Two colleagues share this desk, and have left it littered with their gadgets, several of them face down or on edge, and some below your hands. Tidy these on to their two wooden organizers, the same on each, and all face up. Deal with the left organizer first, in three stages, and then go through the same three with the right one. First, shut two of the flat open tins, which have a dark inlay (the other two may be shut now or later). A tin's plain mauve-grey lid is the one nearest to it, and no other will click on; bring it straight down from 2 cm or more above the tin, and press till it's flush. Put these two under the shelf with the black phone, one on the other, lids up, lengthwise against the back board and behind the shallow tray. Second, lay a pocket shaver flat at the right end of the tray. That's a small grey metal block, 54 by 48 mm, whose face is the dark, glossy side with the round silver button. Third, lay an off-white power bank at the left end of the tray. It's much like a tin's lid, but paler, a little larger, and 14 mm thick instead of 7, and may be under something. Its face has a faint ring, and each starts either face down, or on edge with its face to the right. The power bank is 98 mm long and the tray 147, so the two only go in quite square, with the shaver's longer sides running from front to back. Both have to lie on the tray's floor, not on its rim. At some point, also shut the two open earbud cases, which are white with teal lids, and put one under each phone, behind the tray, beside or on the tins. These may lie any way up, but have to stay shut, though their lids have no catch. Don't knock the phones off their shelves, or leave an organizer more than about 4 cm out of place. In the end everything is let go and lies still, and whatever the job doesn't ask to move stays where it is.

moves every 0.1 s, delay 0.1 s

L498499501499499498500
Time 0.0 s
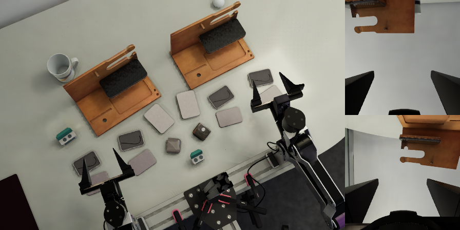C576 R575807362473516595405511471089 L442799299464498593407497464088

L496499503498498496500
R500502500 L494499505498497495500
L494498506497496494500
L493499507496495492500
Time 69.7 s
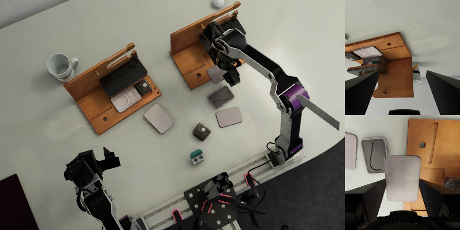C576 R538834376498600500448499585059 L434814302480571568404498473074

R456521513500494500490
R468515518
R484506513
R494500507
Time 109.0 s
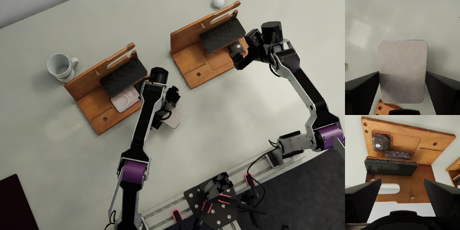C576 R553810388452575545427494432080 L497841339527596498445514418066

R474461452515476516500 L530461514497484470490
R472471447515474517500 L528457513496485470490
R471481444515473517500 L525451512494487470490
R471486444515473517500 L522447510493490469490
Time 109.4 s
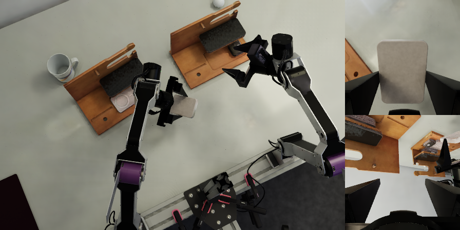C576 R541794370422551535457497410083 L510827343565576502474524406066

R473494446513474516500 L516444507492492469490
R474500449513474516500 L513443505492494470490
R480505460509480512500 L508451503494497477490
R485509471505486507500 L505461502496499482490
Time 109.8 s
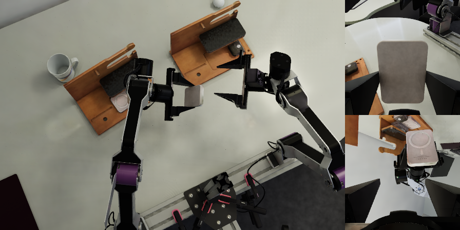C576 R530789351404526512491511401083 L517807345590544502494516401066

R492507485502493503500 L502477501498499490490
R497505493 L499490501501500497490
R500504498 L499495500
R500503498 L499496500
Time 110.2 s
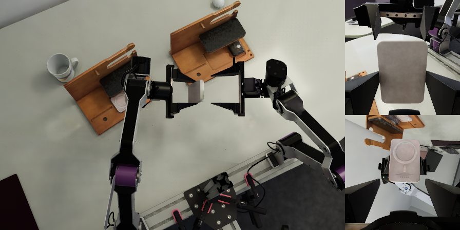C576 R527790346402520504499516401083 L518800345594534501497513401066

R500503499 L500496501
R500503499 L500496501
R500502499 L500496500
L500498500
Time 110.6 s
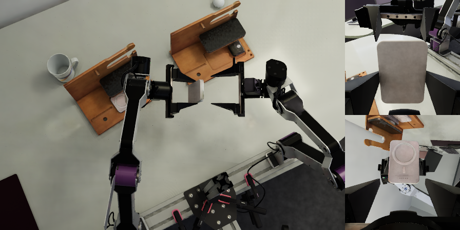C576 R527790346402521504499515401083 L518799345594533501497513401066

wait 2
R493503500
R486505500499501501500
R482507501
R481508500
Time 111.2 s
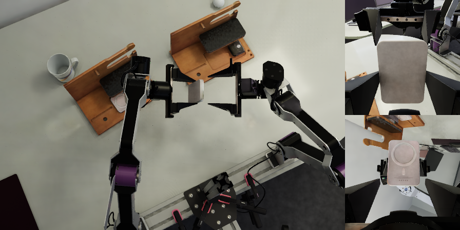C576 R524791346402519504499514401083 L518799345594533501497513401066

R483506500
R484505500
R490502501500500500496
R496501501
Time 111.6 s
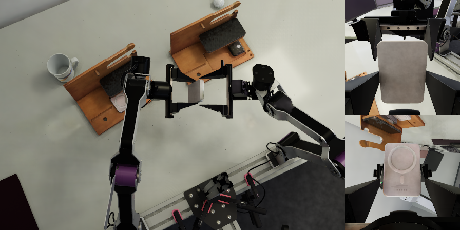C576 R518793345402520504499513401083 L518799345594533501497513401066

R499499502501500500460
R499499502501500500460
R499498502501500500460
R499498501501500500460
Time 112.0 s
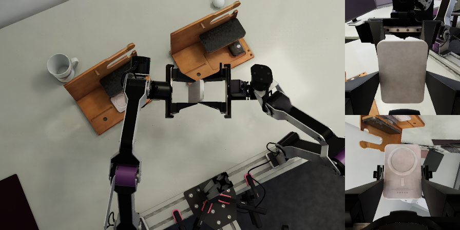C576 R517794345402520504499513401066 L518799345594533501497513401066

R499498501501500500460
R499498501501500500460
hold
hold
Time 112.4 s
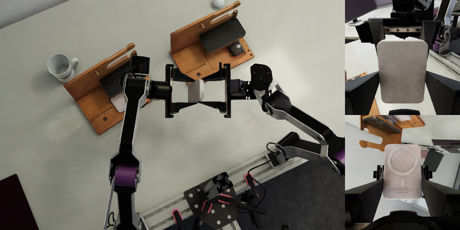C576 R517793346402520504499514401066 L518799345594533502497514401066

hold
L500501500499499500519
L499501500499499500519
L499501500500500500516
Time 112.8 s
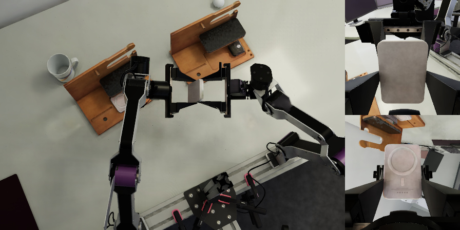C576 R517793346402520504499514401066 L518798346595532502497514401074

hold
L491498499
L482495499
R496507509499503495490 L471490501
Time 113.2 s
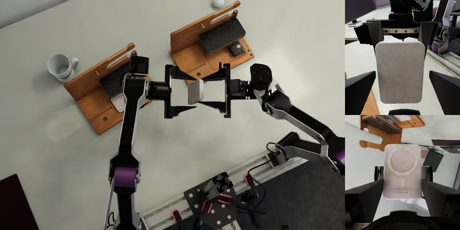C576 R517793346402520504499514401066 L516798344595533501496514401083

R491515518498505489490 L465489501500499501500
R485526532497508479490 L462488494506502509500
R480534540497510473490 L461489488511505517500
R482539539498508469490 L459488481515508523493
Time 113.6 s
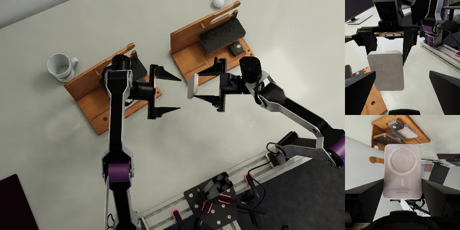C576 R514801355409540512492512401066 L503795342592540500491519402083

R485543534499505466490 L457486477520510527493
R492545527499503464490 L456488474522510529494
R496543522500500465490 L457491473522510529500
R502540516501496465490 L457497471521511529500
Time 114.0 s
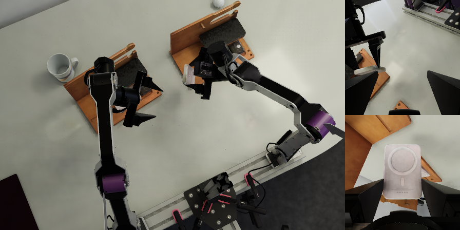C576 R511818368440577519490517402066 L486792333570571503466537413076

R505537514501494465490 L457502471521511529500
R509532510501492465490 L457504470520510529500
R511528509501491465490 L457505469520510529500
R512524506500489466490 L458508470520510529500
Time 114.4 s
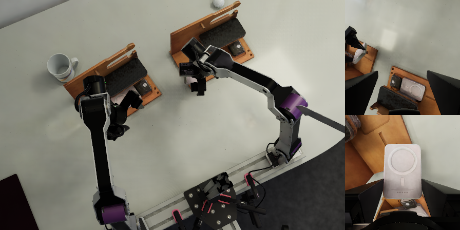C576 R515830373482597519508520402066 L468794323537591519437540434076

R512520506500487466490 L458513469520510528500
R513516505500485467490 L461517470519509526500
R513513505499484468490 L463520470517507525500
R511512507499487473490 L466525472515507523500
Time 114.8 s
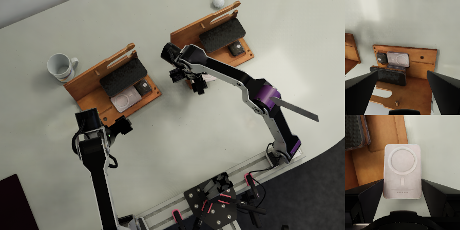C576 R521837375524595521533512406066 L452799314506590542414526456076

R508513511499490477490 L468528473515507522500
R504517517499494486490 L471530475514505520500
R500520522499497494490 L473531476512504518500
R501513515 L480525482508503513500
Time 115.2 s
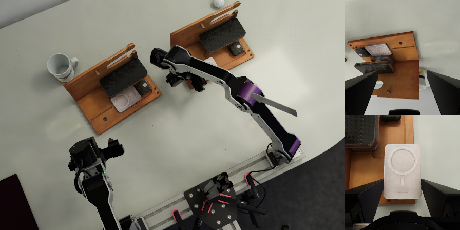C576 R522842379544586524547501412066 L439808306486578561405506470076

R504505509 L486519486506502508500
R503500503 L493510493503501504500
R502499502 L497505496
R502499501
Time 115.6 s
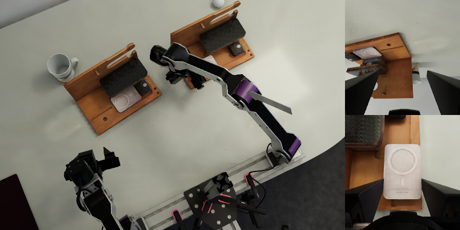C576 R522844382545586524547500412066 L434814302480571567404498473076

R502499501
R502499501
hold
R502505502
R502511504
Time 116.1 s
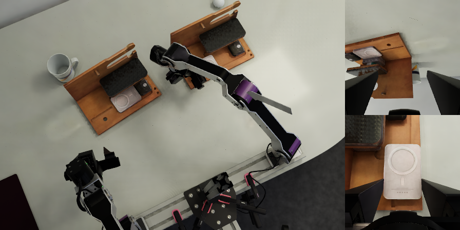C576 R522844383545586524547500412066 L434814302480571567404498473076

R502513504
R503513502
R503509500500500498514
R502505499500500499512
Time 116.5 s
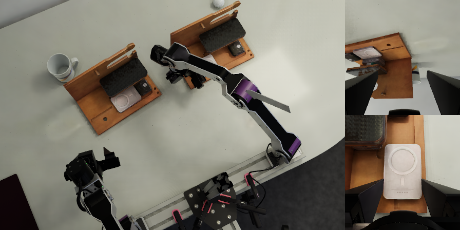C576 R522847384545586525547501412066 L434814302480571567404498473076

R502503499499500499510
R501503499
R501488498500501500500
R501472498
